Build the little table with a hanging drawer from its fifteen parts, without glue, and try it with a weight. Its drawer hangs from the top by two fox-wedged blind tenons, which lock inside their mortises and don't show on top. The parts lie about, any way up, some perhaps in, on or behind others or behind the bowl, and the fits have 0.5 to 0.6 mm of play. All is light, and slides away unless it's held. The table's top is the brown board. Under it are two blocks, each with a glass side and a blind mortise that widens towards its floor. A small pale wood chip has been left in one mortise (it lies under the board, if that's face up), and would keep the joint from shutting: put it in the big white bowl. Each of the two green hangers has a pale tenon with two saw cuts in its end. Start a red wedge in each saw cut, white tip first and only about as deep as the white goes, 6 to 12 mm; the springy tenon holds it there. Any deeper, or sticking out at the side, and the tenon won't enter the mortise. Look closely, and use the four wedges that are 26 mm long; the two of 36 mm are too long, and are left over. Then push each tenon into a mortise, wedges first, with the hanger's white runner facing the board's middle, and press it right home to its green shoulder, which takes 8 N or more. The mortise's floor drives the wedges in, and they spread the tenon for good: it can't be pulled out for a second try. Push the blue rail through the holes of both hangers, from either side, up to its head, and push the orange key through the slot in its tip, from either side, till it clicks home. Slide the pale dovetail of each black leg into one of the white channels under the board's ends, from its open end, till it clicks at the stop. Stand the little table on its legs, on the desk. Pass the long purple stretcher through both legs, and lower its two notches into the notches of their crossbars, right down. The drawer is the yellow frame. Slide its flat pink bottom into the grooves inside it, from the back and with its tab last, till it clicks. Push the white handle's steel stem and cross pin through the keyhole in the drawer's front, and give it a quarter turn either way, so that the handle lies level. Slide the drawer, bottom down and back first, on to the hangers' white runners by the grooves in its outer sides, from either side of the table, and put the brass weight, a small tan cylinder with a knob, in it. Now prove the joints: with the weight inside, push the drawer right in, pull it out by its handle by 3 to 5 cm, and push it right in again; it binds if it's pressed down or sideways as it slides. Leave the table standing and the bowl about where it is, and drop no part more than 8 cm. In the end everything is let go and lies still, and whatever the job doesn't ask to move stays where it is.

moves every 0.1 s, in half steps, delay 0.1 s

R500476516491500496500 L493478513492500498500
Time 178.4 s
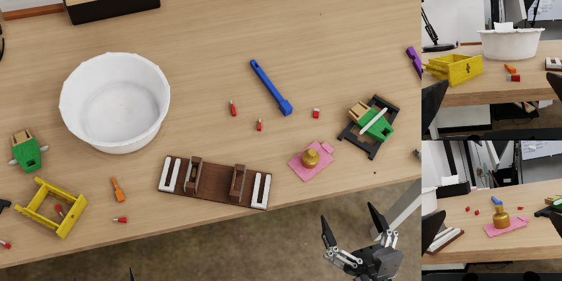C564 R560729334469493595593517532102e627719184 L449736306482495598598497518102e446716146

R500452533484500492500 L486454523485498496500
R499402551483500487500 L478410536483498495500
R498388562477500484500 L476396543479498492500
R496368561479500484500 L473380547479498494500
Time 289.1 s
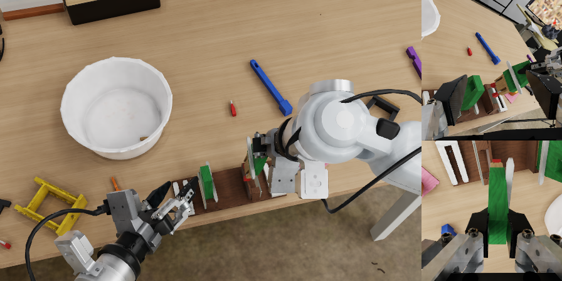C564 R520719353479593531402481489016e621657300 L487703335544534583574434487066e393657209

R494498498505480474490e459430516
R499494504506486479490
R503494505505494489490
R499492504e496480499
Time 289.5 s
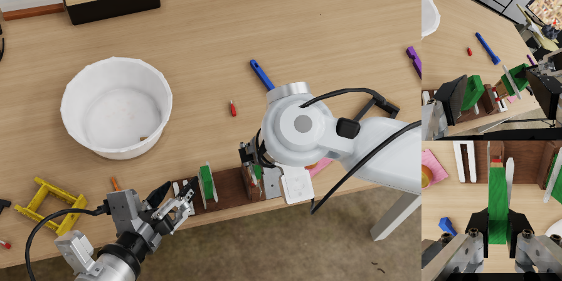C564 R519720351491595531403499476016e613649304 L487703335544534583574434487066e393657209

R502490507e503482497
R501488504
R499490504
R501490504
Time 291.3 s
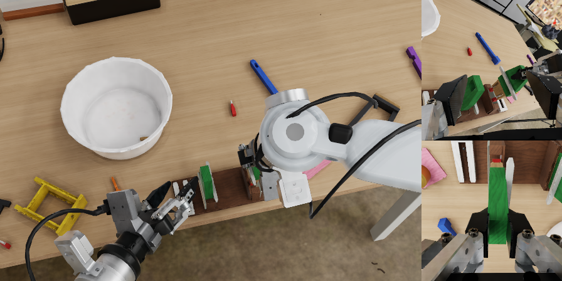C564 R519722352491594533403499477016e612640303 L487703335544534583574434487066e393657209

hold
hold
R497500497
hold
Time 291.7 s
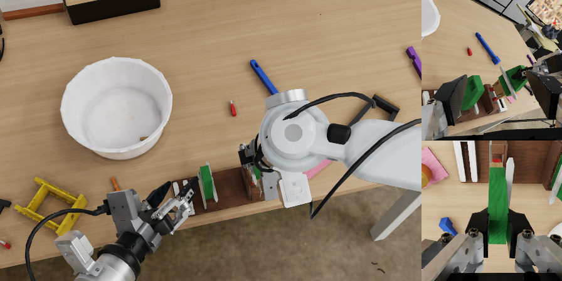C564 R519723352492594533403500477016e612638302 L487703335544534583574434487066e393657209

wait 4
R498500499
hold
Re492476498
R500502500e491472496
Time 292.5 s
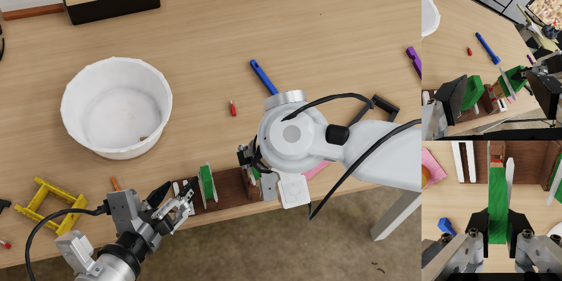C564 R518723352491594533403499476016e611637302 L487703335544534583574434487066e393657209

R503502503
R500506500
R500508500
R501508498
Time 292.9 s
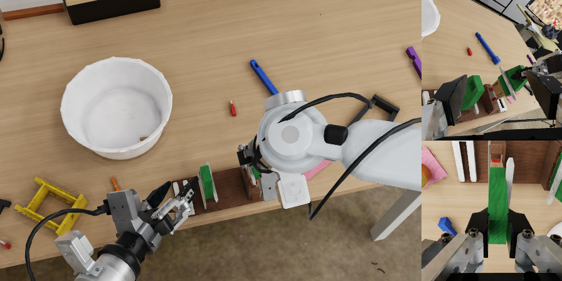C564 R519723352492594533403500477016e610635302 L487703335544534583574434487066e393657209

R501508498e494486498
R501508498e494486498
hold
hold
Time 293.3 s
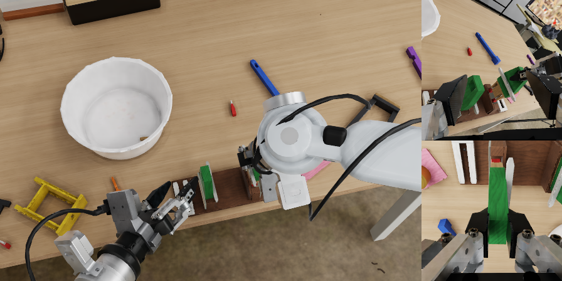C564 R519724352492594533403500476016e610634302 L487703335544534583574434487066e393657209

hold
hold
hold
hold
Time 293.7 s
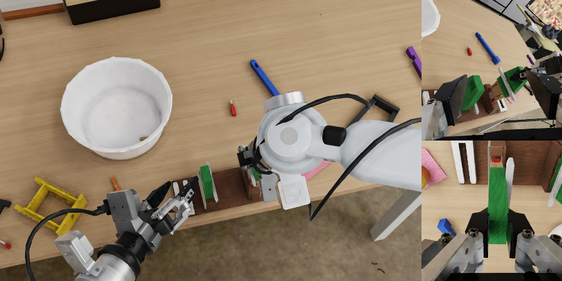C564 R519724352492594533403500477016e610633302 L487703335544534583574434487066e393657209

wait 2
R500506500
R500512500
R502512501
R502516499
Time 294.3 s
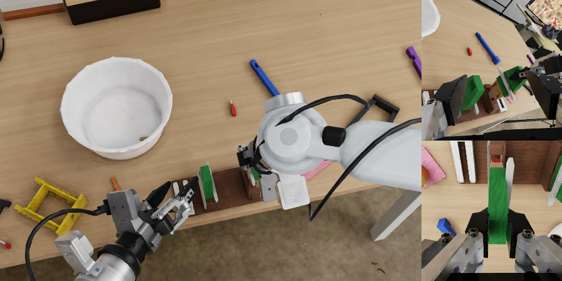C564 R519724353491594533403499477016e610633302 L487703335544534583574434487066e393657209

R503522497
R503526495
R502526494
R502520494
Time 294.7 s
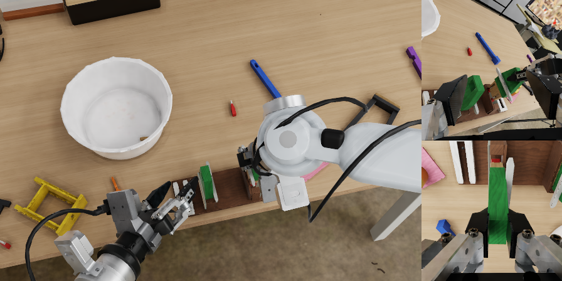C564 R519726353491594534403499477016e610634302 L487703335544534583574434487066e393657209

R502514494
R501510496
R501510496
R501506496
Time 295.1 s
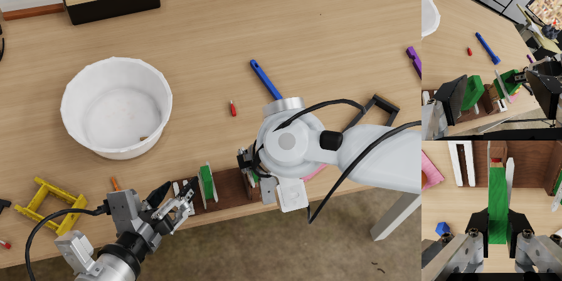C564 R519727353492594533403500477016e610635302 L487703335544534583574434487066e393657209

R501506498
R501506498
R501504498
R501504498
R501506498
R501506498
R501504498
R501504498
R501504498
R501504498
R501500498
R501496496
R501494496
R501490498
R499494502
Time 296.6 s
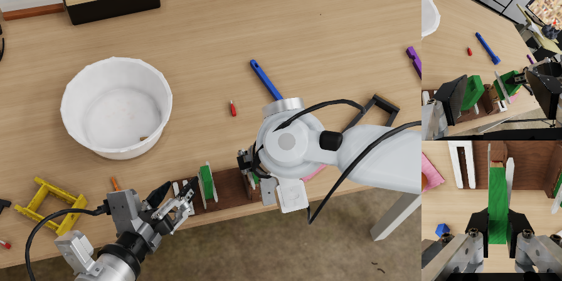C564 R519727352492594533403500477016e610635302 L487703335544534583574434487066e393657209

R499498504
R501502502
R499506502
R500504500e496494501
